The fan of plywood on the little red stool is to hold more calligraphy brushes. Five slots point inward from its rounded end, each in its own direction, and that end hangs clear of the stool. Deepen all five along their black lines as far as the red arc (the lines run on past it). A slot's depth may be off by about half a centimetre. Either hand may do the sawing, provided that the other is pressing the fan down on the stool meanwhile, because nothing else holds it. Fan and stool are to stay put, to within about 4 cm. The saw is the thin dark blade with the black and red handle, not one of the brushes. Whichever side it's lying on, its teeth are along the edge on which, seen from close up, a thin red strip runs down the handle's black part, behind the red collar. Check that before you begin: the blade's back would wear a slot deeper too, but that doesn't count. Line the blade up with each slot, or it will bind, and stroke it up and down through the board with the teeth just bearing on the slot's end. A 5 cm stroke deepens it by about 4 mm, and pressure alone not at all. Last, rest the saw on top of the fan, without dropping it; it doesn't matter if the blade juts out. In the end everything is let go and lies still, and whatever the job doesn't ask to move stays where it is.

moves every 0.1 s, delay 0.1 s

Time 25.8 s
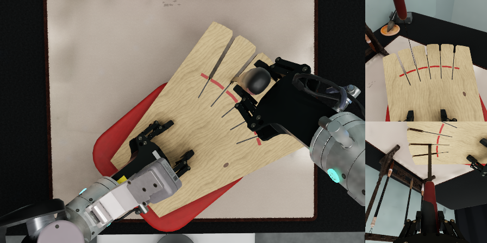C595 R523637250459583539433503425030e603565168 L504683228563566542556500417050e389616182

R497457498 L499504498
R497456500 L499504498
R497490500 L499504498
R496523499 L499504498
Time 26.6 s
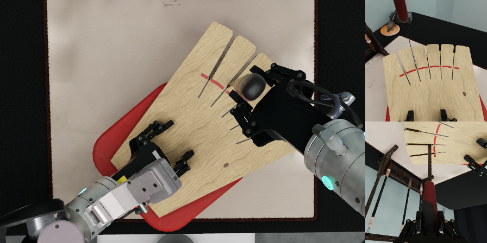C595 R522637248459583539433503425030e603565168 L504683228563566542556500417050e389616182

R496458498 L499504498
R496457499 L499504498
R511474517 L499504498
R525490535 L499504498
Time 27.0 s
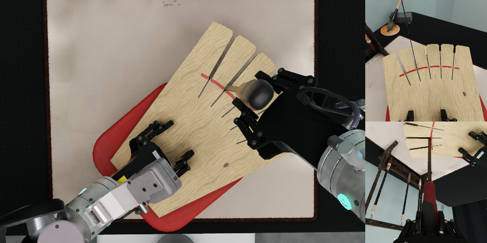C595 R522622249459582539435503424030e602563167 L504683228563566542556500417050e389616182

R534501542 L499504498
R533503541 L499504498
R528502530500502501490e494499505 L499504498
R524502519500504501490e498498500 L499504498
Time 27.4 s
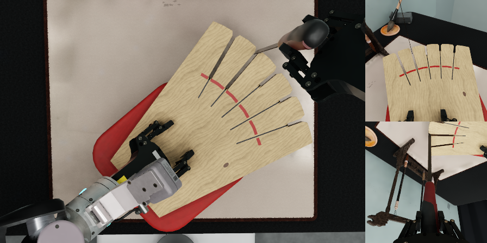C595 R536622264459582540433503425030e602564168 L504683228563566542556500417050e389616182

R526501496500509500490 L499504498
R530500480500515500490 L499504498
R517500475499511500490 L499504498
R501499480500504500490 L499504498
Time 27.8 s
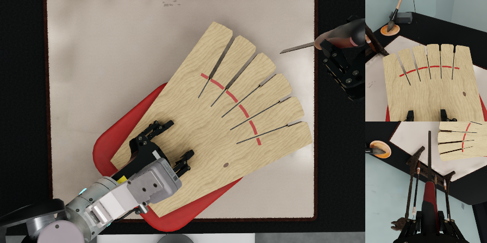C595 R546622259466582546422502437030e606565163 L504683228563566542556500417050e389616182

R496500489 L499504498
R498500496 L499504498
L499504498
L499504498
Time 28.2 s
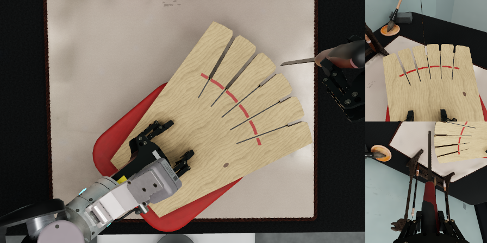C595 R544622257466582546422503437030e608565160 L504683228563566542556500417050e389616182

L499504498
L499504498
L499504498
L499504498
L499504498
L499504498
L499504498
L499504498
L499504498
R493500493 L499504498
R485501486 L499504498
R480500481 L499504498
R480500482 L499504498
R484499486 L499504498
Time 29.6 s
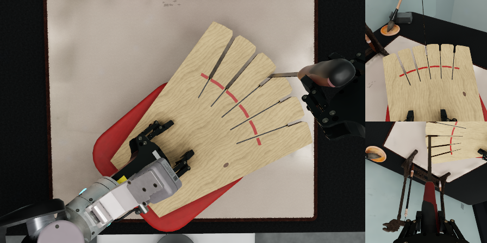C595 R537622251466582546422502438030e608564159 L504683228563566542556500417050e389616182

R488500490 L499504498
R492516494e499499501 L499504498
R494533495e502507505 L499504498
R498544495 L499504498
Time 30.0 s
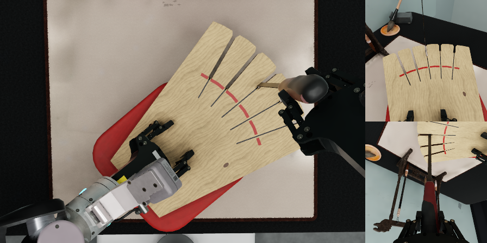C595 R533626248466581547422503437030e608563159 L504683228563566542556500417050e389616182

R499545495 L499504498
R499511496 L499504498
R499478496 L499504498
R498458500e499492494 L499504498
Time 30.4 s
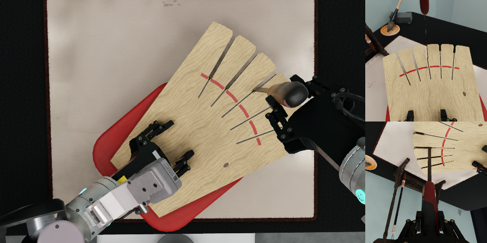C595 R533635247466582545422502437030e608566161 L504683228563566542556500417050e389616182

R498456501e497491494 L499504498
R498490500 L499504498
R497522500 L499504498
R499544497 L499504498
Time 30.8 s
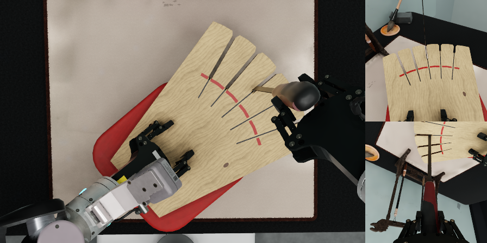C595 R532628247466581547422504437030e608564160 L504683228563566542556500417050e389616182

R499545496 L499504498
R499512496 L499504498
R499478496 L499504498
R498458500 L499504498
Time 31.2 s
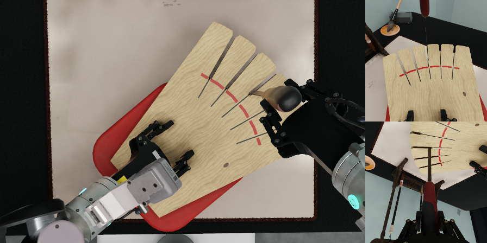C595 R531633245466583545422502437030e608566161 L504683228563566542556500417050e389616182

R498456501 L499504498
R498490500 L499504498
R498522500 L499504498
R499544497 L499504498
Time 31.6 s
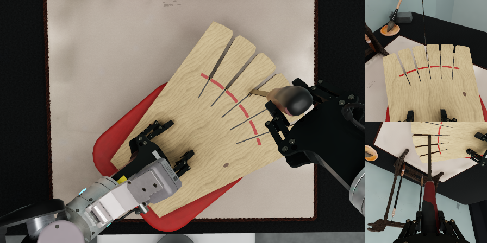C595 R530628246466581547422504437030e608564160 L504683228563566542556500417050e389616182

R499545496 L499504498
R499511496 L499504498
R499478496e501499497 L499504498
R498458499e499492493 L499504498
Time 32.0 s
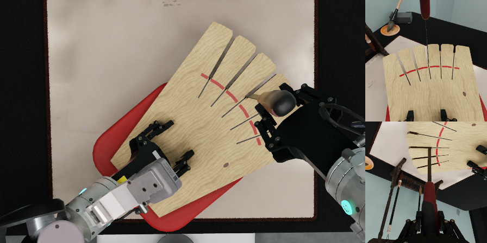C595 R529633244466583545422503437030e608566161 L504683228563566542556500417050e389616182

R498457501 L499504498
R498490501 L499504498
R498522500 L499504498
R500543497 L499504498
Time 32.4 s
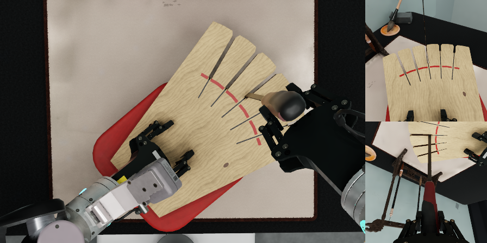C595 R528628244466581547422504437030e608564160 L504683228563566542556500417050e389616182

R499545496 L499504498
R499512496 L499504498
R499479495 L499504498
R498457500 L499504498
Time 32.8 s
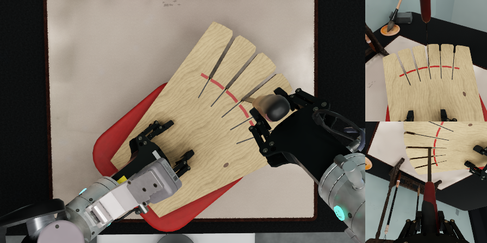C595 R528634243466583545422502437030e608566162 L504683228563566542556500417050e389616182

R498456501 L499504498
R498490500 L499504498
R498523500 L499504498
R499543497 L499504498
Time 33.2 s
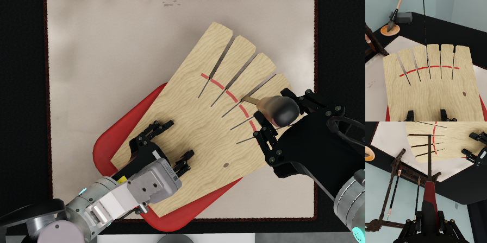C595 R527626243466581547422503437030e607563160 L504683228563566542556500417050e389616182

R499545496 L499504498
R499511496 L499504498
R499479496e501498497 L499504498
R498457500e499492493 L499504498
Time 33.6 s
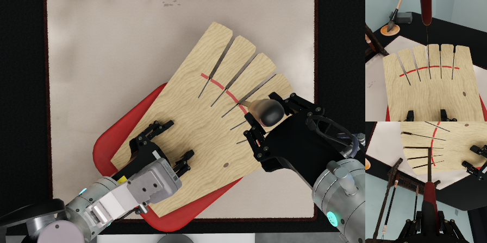C595 R526634241466583545422503437030e608566162 L504683228563566542556500417050e389616182

R497456500 L499504498
R516473516 L499504498
R534490532 L499504498
R544501538499503501490 L499504498
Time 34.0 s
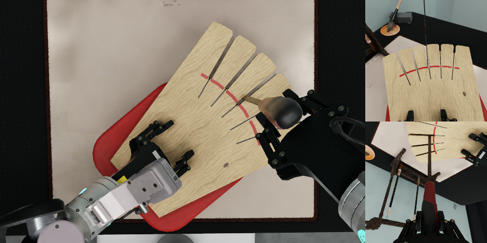C595 R532622247466582546423504436030e608565160 L504683228563566542556500417050e389616182

R541501535498502502490 L499504498
R534501524499503501490 L499504498
R528501514499505501490e502497494 L499504498
R525501491499510500490e510496479 L499504498
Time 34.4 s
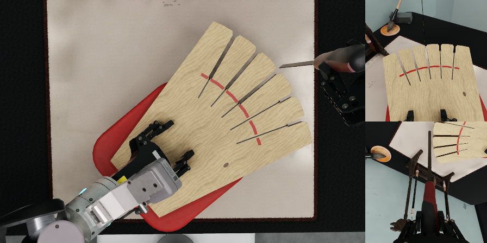C595 R546623256466582546421501439030e612569159 L504683228563566542556500417050e389616182

R529499476501515499490 L499504498
R513500473501510500490 L499504498
R500500480500505500490 L499504498
R496500490 L499504498
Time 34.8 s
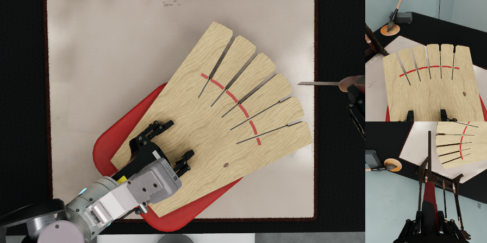C595 R551623247474582551412502452030e615569152 L504683228563566542556500417050e389616182

R500500498 L499504498
R501500500 L499504498
L499504498
L499504498
L499504498
L499504498
L499504498
L499504498
L499504498
L499504498
L499504498
L499504498
R493500496 L499504498
R487500492 L499504498
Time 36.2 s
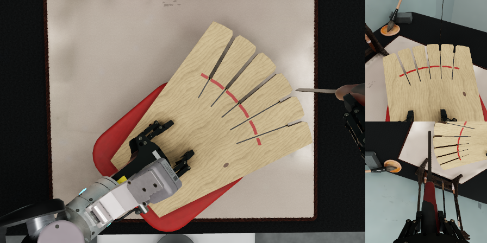C595 R551623246475582551412502453030e615568151 L504683228563566542556500417050e389616182

R483499490 L499504498
R483499490 L499504498
R485500492e499499502 L499504498
R487500493e500502503 L499504498
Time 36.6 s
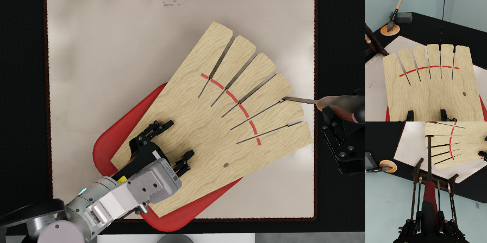C595 R544622243475582551412503453030e614567151 L504683228563566542556500417050e389616182

R490517495 L499504498
R493534496 L499504498
R496544495 L499504498
R497544496 L499504498
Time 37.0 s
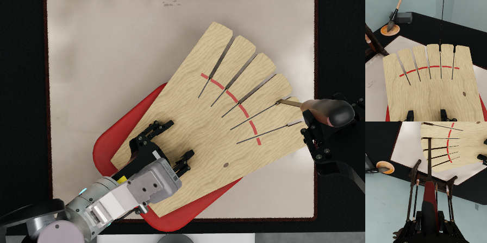C595 R542630242475582552412503452030e614569153 L504683228563566542556500417050e389616182

R497511496 L499504498
R497479495e500498497 L499504498
R496458500e498492495 L499504498
R497456501 L499504498
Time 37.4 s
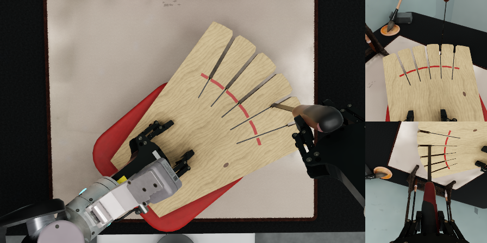C595 R541629240475583550412502452030e614570154 L504683228563566542556500417050e389616182

R497489501 L499504498
R497522501 L499504498
R497543497 L499504498
R497545496 L499504498
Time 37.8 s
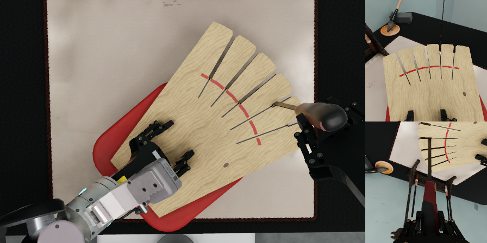C595 R540632241475582552412503453030e614570154 L504683228563566542556500417050e389616182

R497511496 L499504498
R497478495 L499504498
R496457500 L499504498
R497456501 L499504498
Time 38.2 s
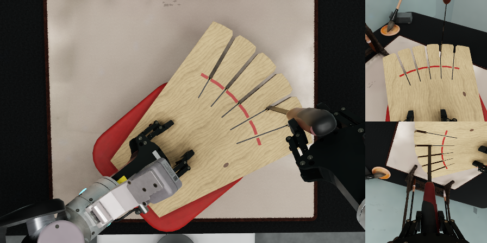C595 R539629239474583550412502452030e614570155 L504683228563566542556500417050e389616182

R497489501e500500500 L499504498
R497522501 L499504498
R497543497 L499504498
R497544496 L499504498
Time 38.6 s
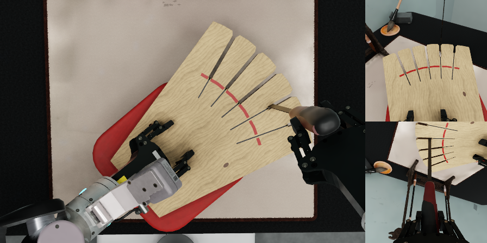C595 R538632240475582552412503453030e614570155 L504683228563566542556500417050e389616182

R497511496 L499504498
R497479496 L499504498
R496458500 L499504498
R497456501 L499504498
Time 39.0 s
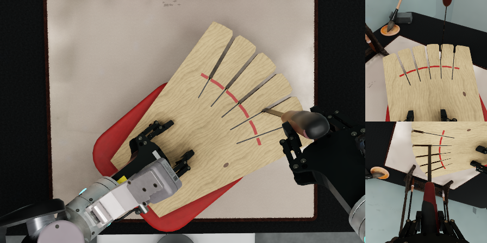C595 R537632238475583550412502452030e614571155 L504683228563566542556500417050e389616182

R497489501e500500500 L499504498
R497522501 L499504498
R497543497 L499504498
R496544496 L499504498
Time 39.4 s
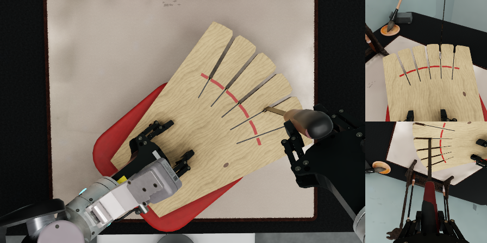C595 R536632239475582552412503453030e614570156 L504683228563566542556500417050e389616182

R497511496 L499504498
R497479495 L499504498
R496457500 L499504498
R497456501e497489495 L499504498
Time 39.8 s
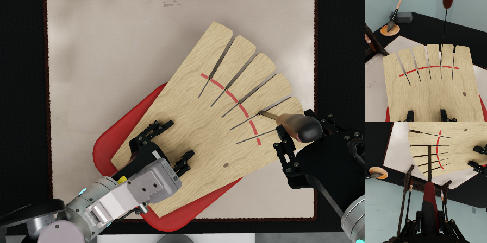C595 R535629237475583550412502452030e614571156 L504683228563566542556500417050e389616182

R497489501e501501500 L499504498
R496522501 L499504498
R497543497 L499504498
R497545496 L499504498
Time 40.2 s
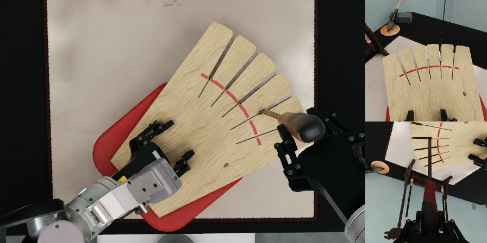C595 R534632238475582552412503453030e614571157 L504683228563566542556500417050e389616182

R497512495 L499504498
R497478495 L499504498
R496457500 L499504498
R497456501e497489495 L499504498
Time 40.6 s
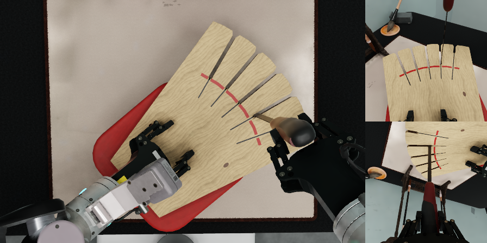C595 R534632236475583550412502452030e614572157 L504683228563566542556500417050e389616182

R497489501e501501500 L499504498
R496522501 L499504498
R497543497 L499504498
R497545496 L499504498
